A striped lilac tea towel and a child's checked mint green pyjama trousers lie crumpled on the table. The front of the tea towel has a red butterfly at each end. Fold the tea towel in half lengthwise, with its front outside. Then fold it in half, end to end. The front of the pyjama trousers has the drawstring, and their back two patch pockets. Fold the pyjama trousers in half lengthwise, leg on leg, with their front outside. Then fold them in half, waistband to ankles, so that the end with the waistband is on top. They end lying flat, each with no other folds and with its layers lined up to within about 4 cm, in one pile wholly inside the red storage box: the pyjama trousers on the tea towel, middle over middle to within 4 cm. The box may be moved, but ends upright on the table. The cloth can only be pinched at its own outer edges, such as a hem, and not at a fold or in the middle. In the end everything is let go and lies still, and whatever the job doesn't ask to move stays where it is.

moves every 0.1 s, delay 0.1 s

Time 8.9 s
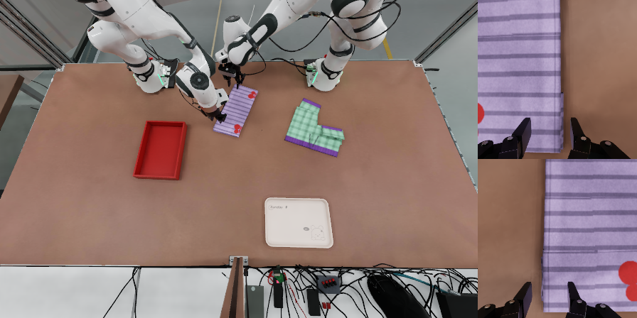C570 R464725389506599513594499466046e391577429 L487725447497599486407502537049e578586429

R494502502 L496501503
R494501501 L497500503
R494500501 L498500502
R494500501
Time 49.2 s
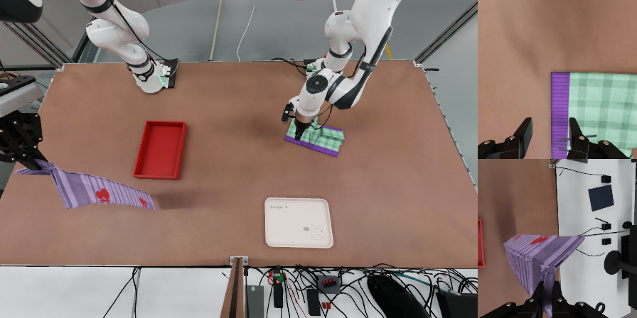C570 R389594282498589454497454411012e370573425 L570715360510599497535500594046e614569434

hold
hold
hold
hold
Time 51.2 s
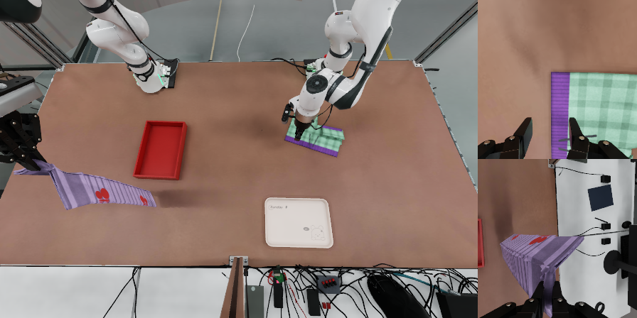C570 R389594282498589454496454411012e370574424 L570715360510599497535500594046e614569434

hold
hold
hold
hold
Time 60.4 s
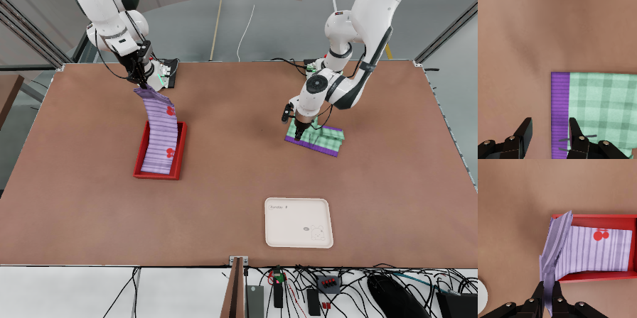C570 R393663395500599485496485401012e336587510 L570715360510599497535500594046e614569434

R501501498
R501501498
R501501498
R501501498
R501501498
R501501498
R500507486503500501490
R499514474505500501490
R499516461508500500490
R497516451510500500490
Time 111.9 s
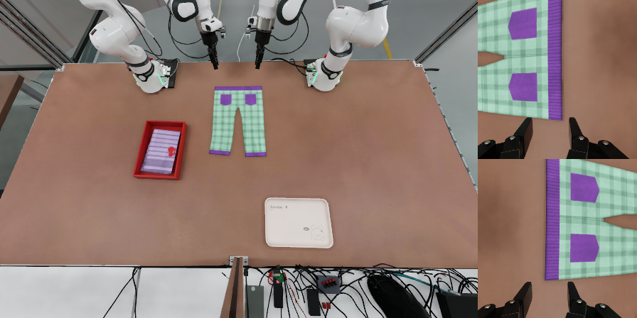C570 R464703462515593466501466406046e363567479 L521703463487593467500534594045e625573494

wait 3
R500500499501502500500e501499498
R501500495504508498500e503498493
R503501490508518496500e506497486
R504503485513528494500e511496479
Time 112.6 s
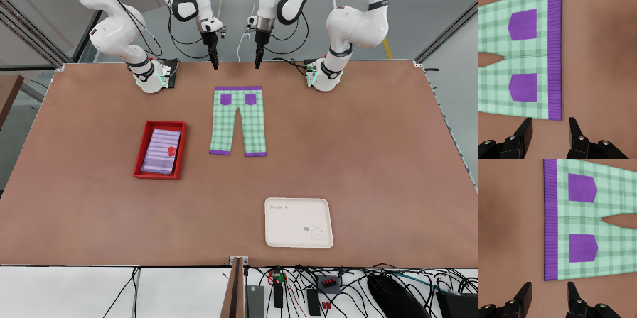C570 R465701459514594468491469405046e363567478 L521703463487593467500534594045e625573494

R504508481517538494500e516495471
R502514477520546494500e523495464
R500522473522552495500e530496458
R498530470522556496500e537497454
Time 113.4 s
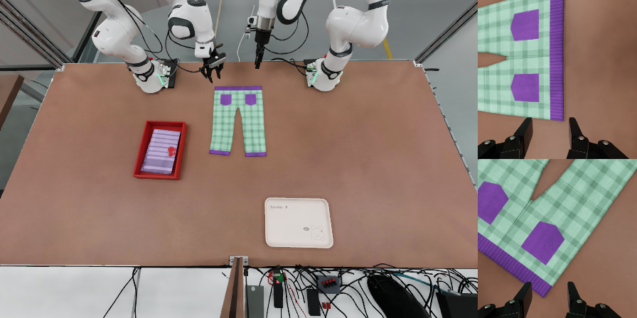C570 R461707436504600493409501459046e370566461 L521703463486593466500535594045e625573495

R490538466510546503500e538507470
R491534473507538503500e533507477
R494528482504526503500e528506483
R498522492502516502500e523505489
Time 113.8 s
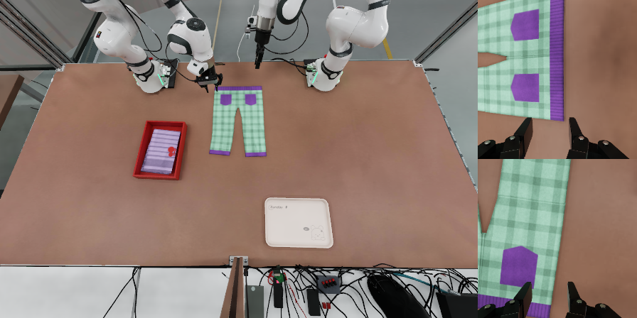C570 R458712427501600499400501492046e374566456 L521703463486593466500535594045e625573495

R501518498501509501500
R502515501501505501500
R502515501500504501500
R501515500500503501500
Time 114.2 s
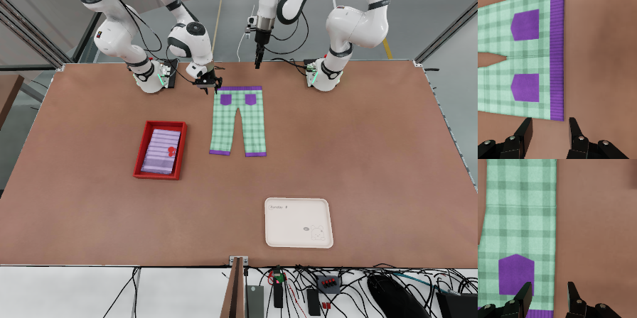C570 R458713427501600500400501497046e376566455 L521703463486593466500535594045e625573495

R501515500500503501500
R500514499
R500511499
R501507499
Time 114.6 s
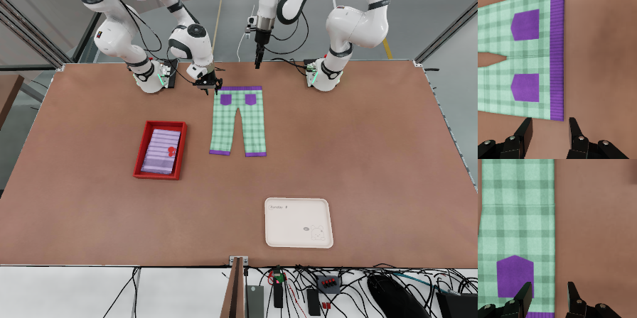C570 R458716427501600500400501500046e378567454 L521703463486593466499535594045e625573495

R501502499
R501498499
R500497499
R499497500
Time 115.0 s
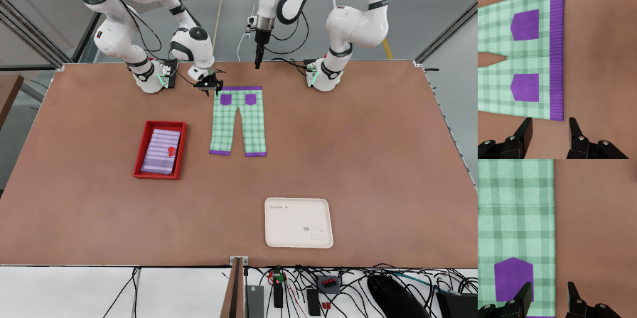C570 R458717427500600500400500500046e380567453 L521703463486593466500535594045e625573495

R498497500
R498497500
R498497500
R498497500
R498497500
R498497500
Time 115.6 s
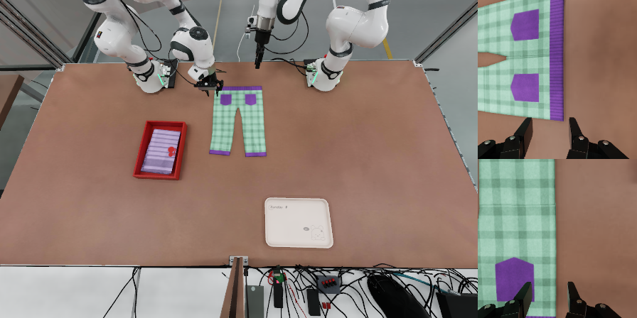C570 R458717427500600500400500500046e380567453 L521703463486593466500535594045e625573495

R498497500 L501489482505493499500
R498497500 L501478464510487499500
R498497500 L500467449514482499500
R497498500 L499462444517481498500
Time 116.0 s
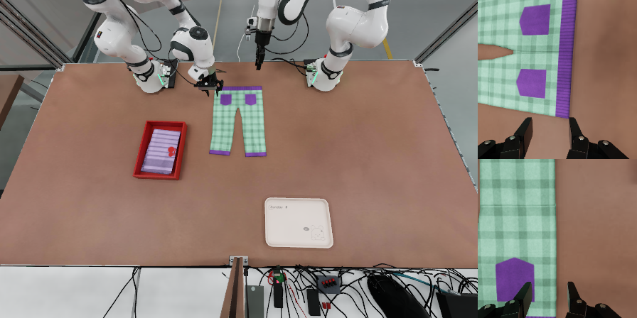C570 R459717426500600500400500500046e380567453 L522698454491595469488529595045e625572492

R497499501 L497462445518481498500
R497500501 L496464448519482498500
R497500501 L492471453519483498500
R497500501 L489478456519484498500
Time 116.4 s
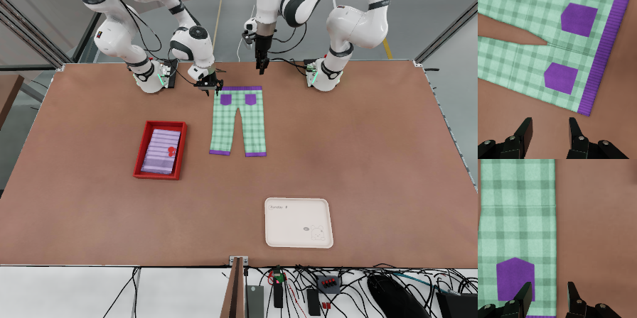C570 R458717426500600500400500500046e379567453 L523685435498599484464514592045e624569485

L487488468516488499500
L482495468515488499500
L479498467513487500500
L475502463510485500500
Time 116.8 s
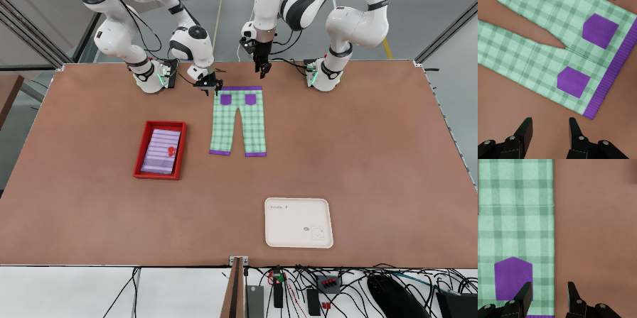C570 R458717427500600500400500500046e379567453 L520681426500600493453506588045e620567479

L471505460508484500500
L467512461506484500500
L463518464505485500500
L458523466505485500500
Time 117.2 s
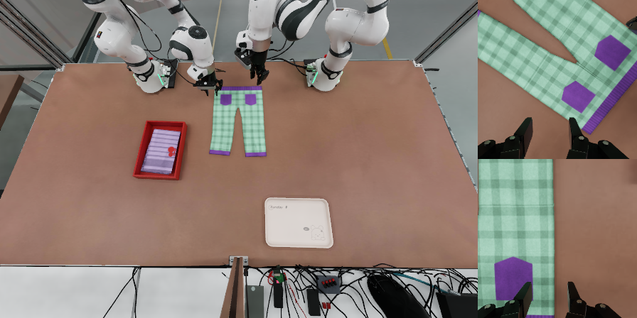C570 R458717427500600500400500500046e379567454 L514682416501600495438504579045e612566466

L455525467504485501500
L453527467505484502500
L453527466505484503500
L454528465505484503500
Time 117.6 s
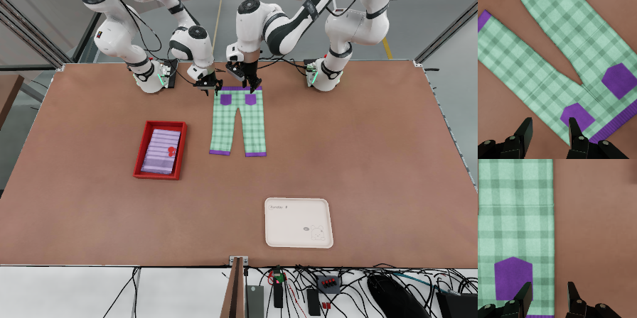C570 R458717427500600500400500500046e379567454 L503688406502600496425504566045e604569445

L455528463504484502500
L456529464504484502500
L456530466503484501500
L458530466503484500500
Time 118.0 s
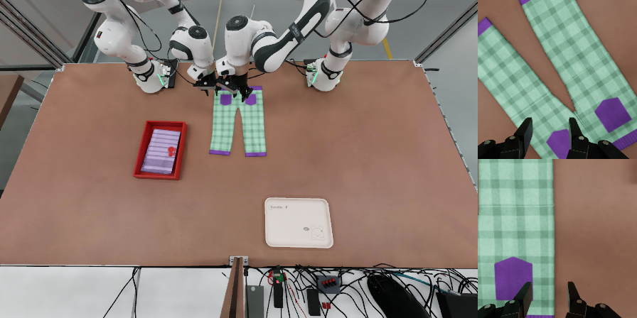C570 R458717427500600500400500500046e379567454 L492694398499600497414501552045e596576430

L460530465503484499500
L461531464502484499500
L461532462502484499500
L462533462502484499500
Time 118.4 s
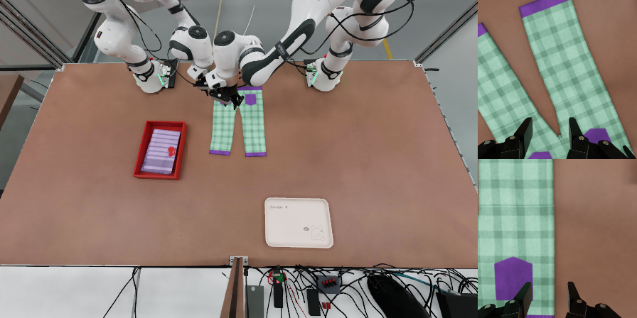C570 R458717427500600500400500500046e379567454 L482698391499600498408500538046e588583422

L462533461501484499500
L462534461501484499500
L463535461501484499500
L473529469501489498500
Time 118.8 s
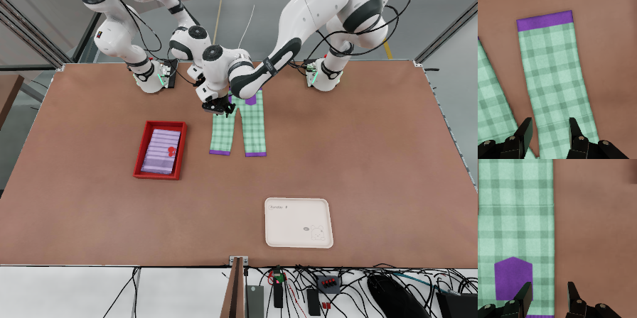C570 R458717427500600500400500500046e379567454 L472704382498600499402499522045e580593416

L476529470500490498500
L478527471500490498500
L479526471500490498500
L485524476500493498500
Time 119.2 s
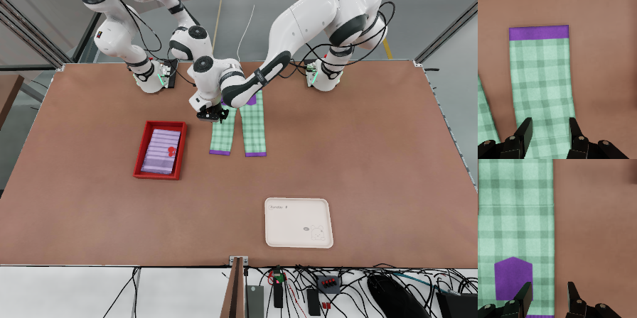C570 R458717427500600500400500500046e379567454 L464708376499600500401499511045e573602413

L487524478500494498500
L490524479500495498500
L491522480499495498500
L492522481499495499500
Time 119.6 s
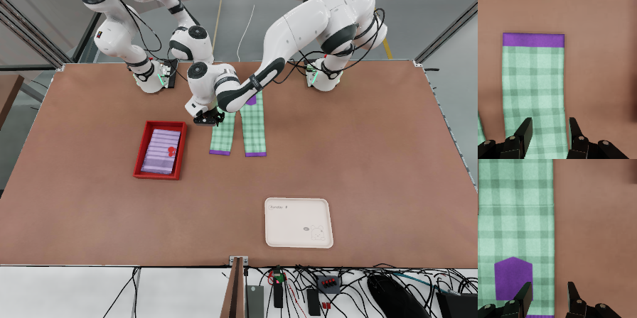C570 R458717427500600500400500500046e379567454 L460710373499600500400499506046e569608413

L493521482499496499500
L495521482500496498500
L496521482500496498500
L495521482500496498500
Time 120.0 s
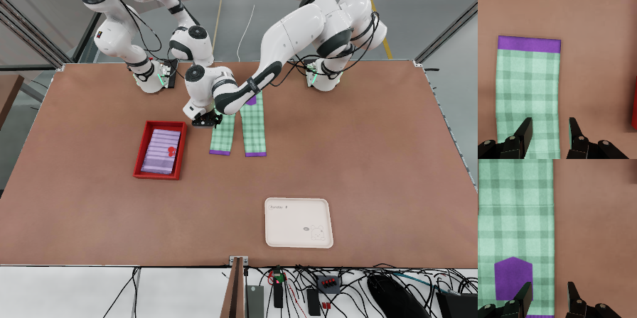C570 R458717427500600500400500500046e379567454 L458711372499600500400499503046e567611413

L497521485500497498500
L499520487
L501519489
L503518489
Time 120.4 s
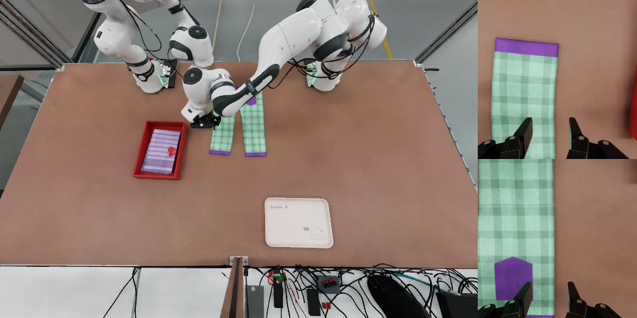C570 R458717427500600500400500500046e379567454 L457712370499600500400499501046e566614412

L504517489
L504517490
L503515491
L501511494
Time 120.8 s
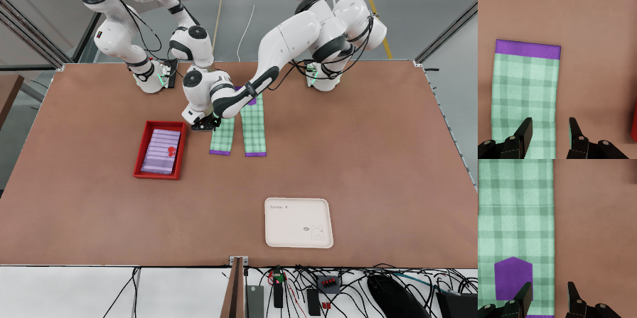C570 R458717427500600500400500500046e379567454 L458715368500600500400500499045e565616412

L499506497
L499500499
L500497500
L501496500
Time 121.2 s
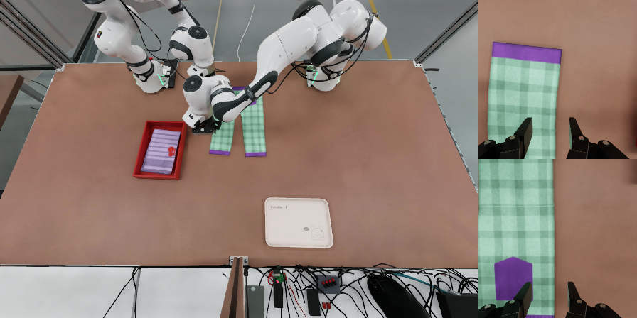C570 R458717427500600500400500500046e379567454 L457717368500600500400500499045e565618411

L502497500
L502498501
L502498501
L502499501
L502499501
L502499501
L502499501
R502512499 L504511504500503500500
R503524499500502500500 L505523507500506500500
R503524499 L504522506500505500500
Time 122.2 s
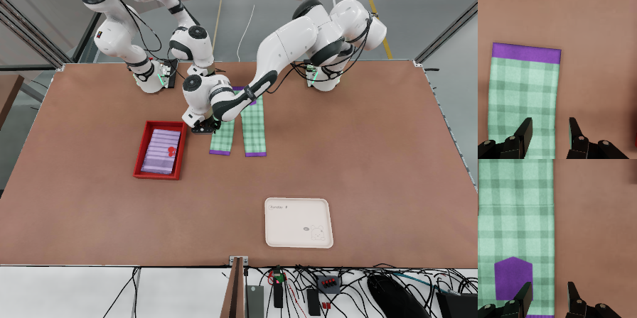C570 R458717427501600500400501500046e380567453 L458718368501600500400501501046e564618412

R502532499 L502526504500504501500
R502535499 L500527500500503502500
R503533499 L498527498500503502500
R503531499 L496527498500502503500
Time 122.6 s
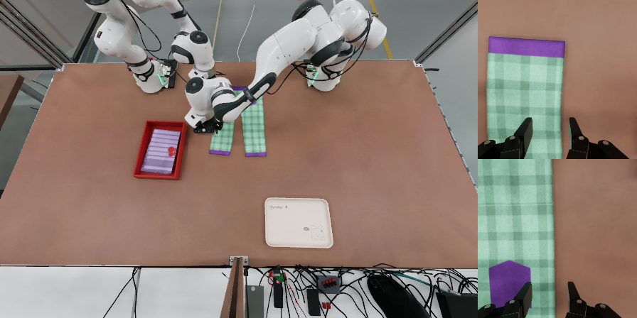C570 R458724427500600500400500501046e385569451 L460724370503600500400503504046e564619411

R503527499 L495525498500501503500
R504524498 L495522498
R504520498 L495519498
R504519498 L495517498
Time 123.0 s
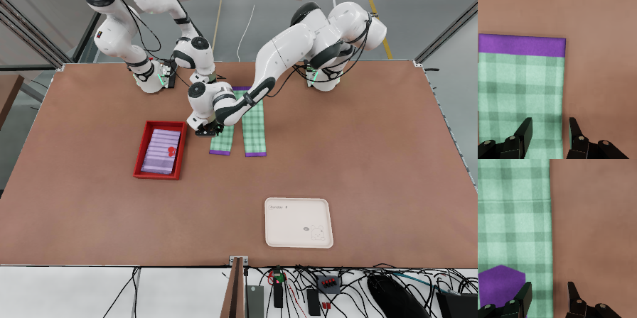C570 R458729427500600500400500501046e390571449 L460729370502600500400502504046e564621411

R504518498 L494516498
R503518498 L494516498
R503517498 L494515498
R503517498 L494514497
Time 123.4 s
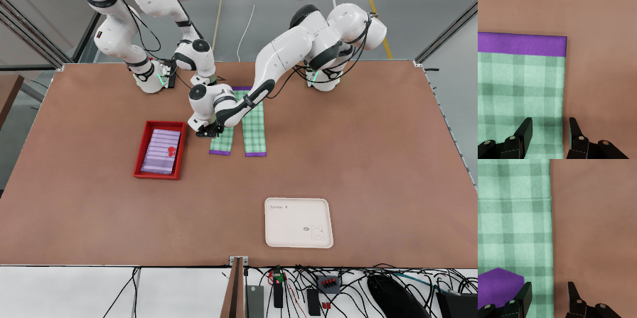C570 R458731427500600500400500501046e393572449 L460731370502600500400502504046e564622410

R503514498 L494512497
R503512498 L493510497
R503511499500501500460 L493508498499501502460
R502510499500501500460 L493508498499501502460
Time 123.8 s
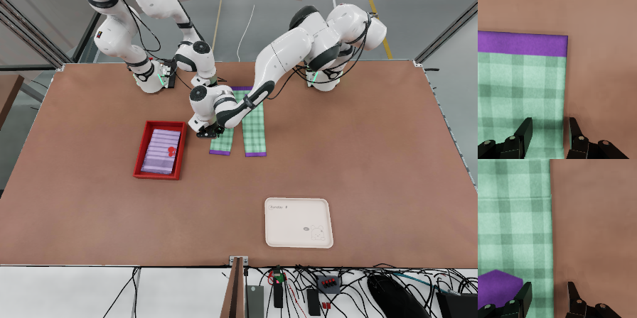C570 R458732427500600500400500501045e395573448 L460733370502600500400502504043e563623410

R502509499500501500460 L493508498499501502460
R502509499500500500472 L493508497499501502474
R501507499500500500487 L494507497500501502489
R501504499500500500488 L495505498500500501489
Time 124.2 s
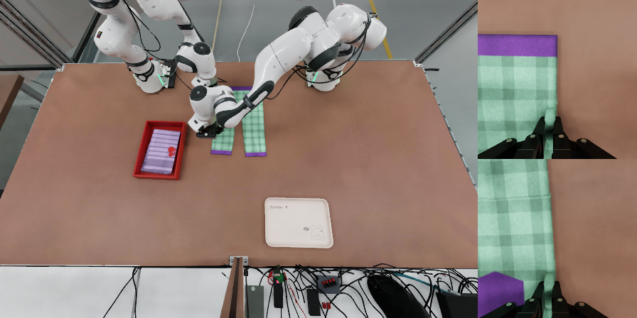C570 R458734427500600500400500502012e396574448 L459733370501600499400501505011e563623410

R501504499500500500488 L497504498500500501489
R501504499 L498504499
R501504499 L499504499
R501504499 L499504500
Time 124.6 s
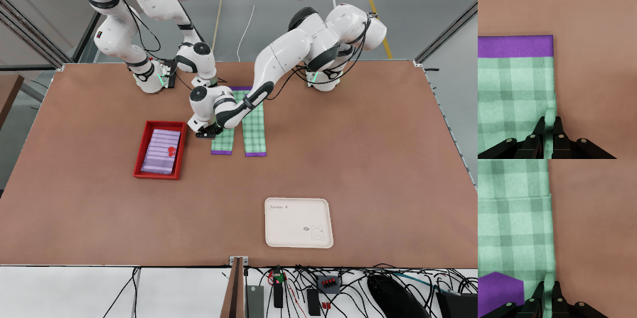C570 R459734426500600500400500502012e396574448 L458733369500600499400500505011e563624410

R501504499 L500504500
R501504499 L500504500
R500504499 L500504500
R500504499 L500504500
R500504499 L500504500
R500504499 L500504500
R500504499 L500504500
R500504499 L500504500
R500504499 L500504500
R500504500 L500504500
R500504500 L500504500
R500504500 L500504500
R500504500 L500504500
R500504500 L501504500
R504481500 L505481501
R507459500 L509458501
R516438500 L518438501
R520420501 L528420502
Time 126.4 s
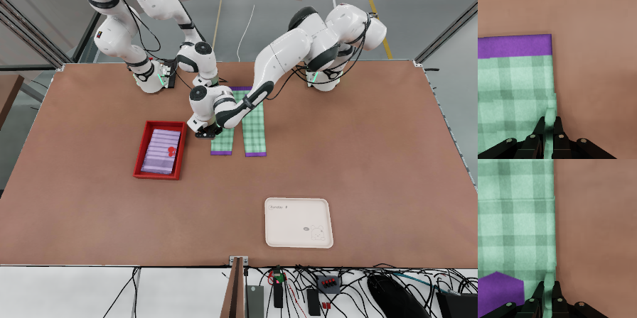C570 R462730426500600500400500502012e393572449 L457730368499600498400499505011e564621411

R513432502 L531432507
R515433504 L544432512503500497490
R519436506 L552435516504500497490
R530436507 L562435518505500498490
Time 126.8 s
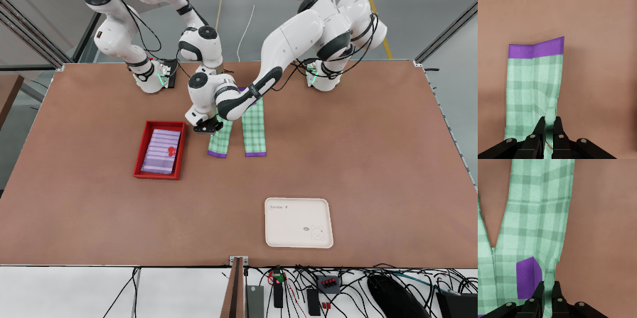C570 R471710425501600500400501502012e384569452 L463710365498600496400498506011e571607412

R523450506 L554450518504500498490
R528451507500500502490 L560449517503499498490
R533455507500500504490 L565454519503499499490
R542454508501499505490 L571454519503500501490
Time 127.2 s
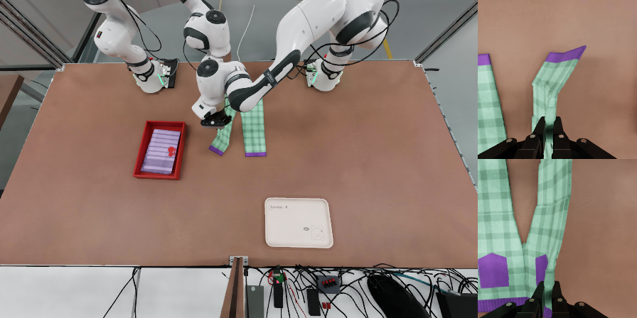C570 R481697425500600499400500503012e384568453 L475697365497600498400497506011e582594414

R534466508501499504490 L560465518
R536480507501499506490 L561475517501499503490
R536491506501499508490 L560484518501499504490
R540499506501499510490 L561493519501499506490
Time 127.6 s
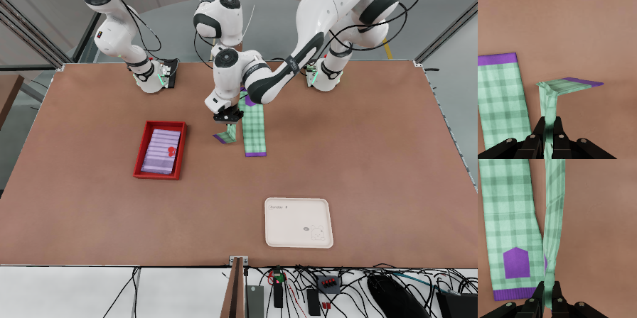C570 R491690425497600499400497502012e389570452 L486690365493600498400493506011e591584418

R545503506501499510490 L565498517501499506490
R546509506501499510490 L566505516501498506490
R545513506501499510490 L566510516500498505490
R543517506500499510490 L563516516500498505490
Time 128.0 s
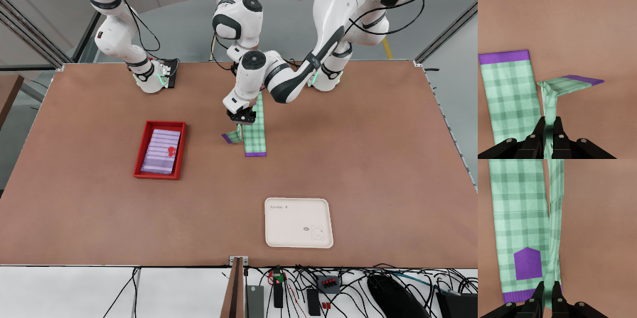C570 R503694425488599500401488502012e403578448 L499693365484599500401484507011e600577424

R541518506500499509490 L560520517500498504490
R539520507500499509490 L557523516500498504490
R538521507500499508490 L555525515500498504490
R537521506500499508490 L553526514500498504490
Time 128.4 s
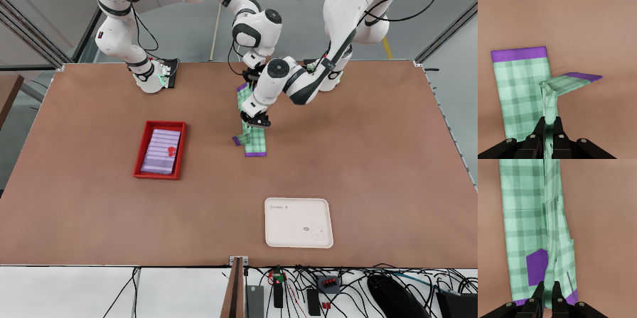C570 R514703425480598500402480503012e417590446 L511701366477597500403477507011e605574426

R536522506500499507490 L552527513500498503490
R536522506500499507490 L551528513500497503490
R536522506500499507490 L550528513500497503490
R536522506500499507490 L548530512500497503490
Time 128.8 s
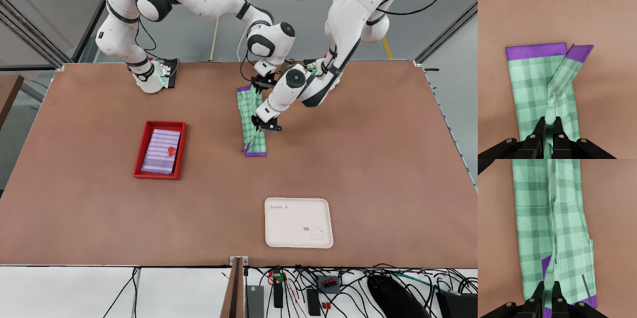C570 R523714425474597501403474503012e429605444 L522710367472596500404472507011e607574425

R537523506499498506490 L547532512501498503490
R529513506499498504534 L535523511501498502535
R520502507499498502534 L524514511501498501535
R513495509499498501534 L515505511501498500535
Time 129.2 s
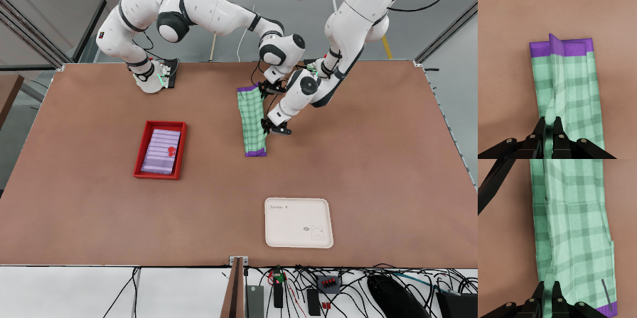C570 R531722424470595501405470503023e437621443 L531718367469595499405469508025e609574423

R506491509499498501523 L511500511501498499521
R503486509499498501510 L511499511501498499508
R502483509 L512499510501497499500
R501485509 L513499509
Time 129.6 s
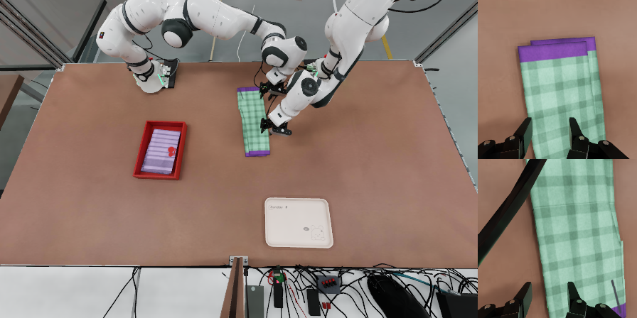C570 R532722425470595500405470503046e438626444 L530719368468595500405468507046e610575422

R500490507 L512498506
R498495504 L510496503
R497498501 L506495501
R497499500 L502496501
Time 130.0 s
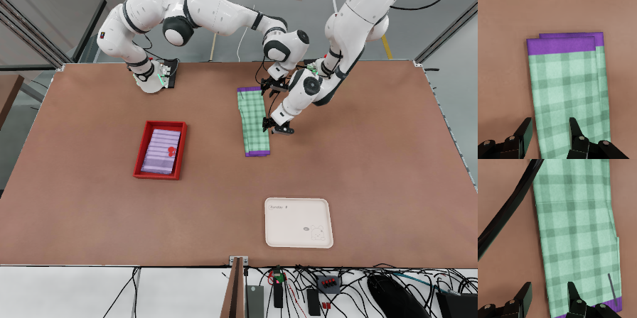C570 R533720427469595499405469502046e439626446 L533719369469595499405469505046e610574424

R497499500 L500498501
R497492504503493499500 L506487501
R497485506504486498500 L514475501
R497484506504486498500 L515475501
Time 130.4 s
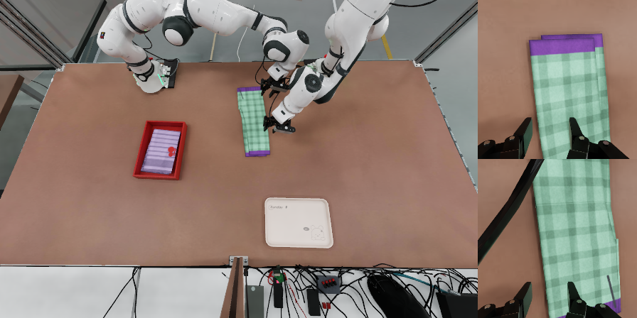C570 R533718426469595498405469497046e438624446 L534716370468595499405468505046e611572428

R495486510504483497500 L523473501500501497500
R494491513504479496500 L527473503500502496500
R490497516504476496500 L530475504500502495500
R487500516503474496500 L533476504500502494500
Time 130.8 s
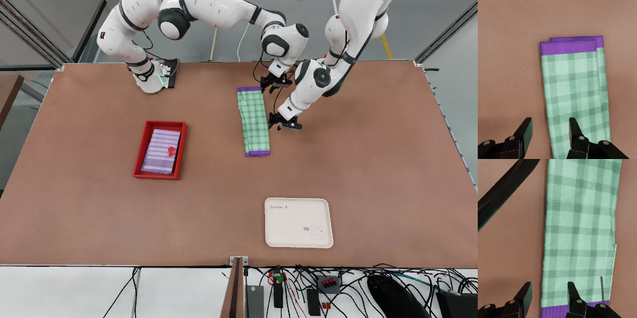C570 R533715429473596498406473479046e436617447 L541709370470596500405470506046e612568439

R485501516502473496500 L533478504500502494500
R484501515502473495500 L533479504500502494500
R483501515503473495500 L533479503500502494500
R483500515503473495500 L534478502499502494500
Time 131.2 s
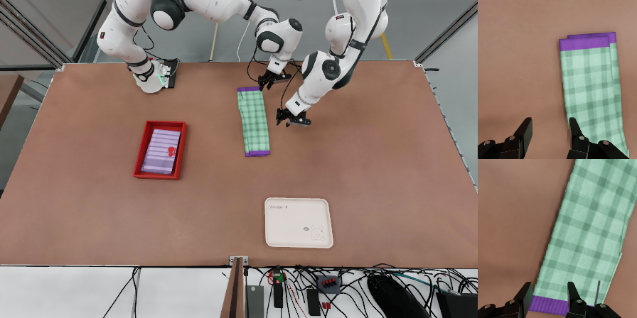C570 R530715435477597495414478455046e432608448 L551703372477597500403477508046e612566451

R483499514503472495500 L534477501499503495500
R484499515503472495500 L534477501499503495500
R485499515503472495500 L534476502500503495500
R486499515503473494500 L533476502500502494500
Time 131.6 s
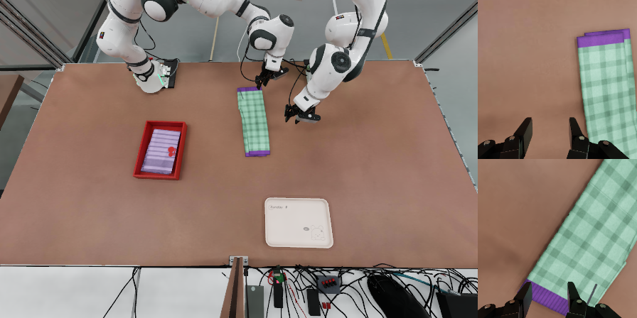C570 R526716440483598495430484430046e427600448 L562697373482598500402482510046e611566463

R487499515503473494500 L534476501500502494500
R487499515503472494500 L535477500499503493500
R487498515503472494500 L537477500499504493500
R487498516503472494500 L537477500499504493500
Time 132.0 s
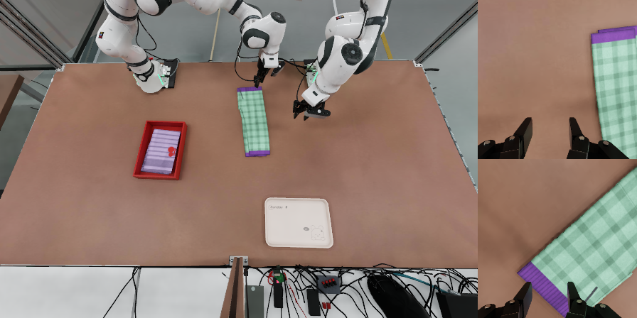C570 R523717444487599495447489416046e423595447 L570692374486599500402486511046e611567472

R487497516503472494500 L538477501499503493500
R488497516503473494500 L538476501499503492500
R491497511501480495500 L528482500499503494500
R492497510501481495500 L526482499499503494500
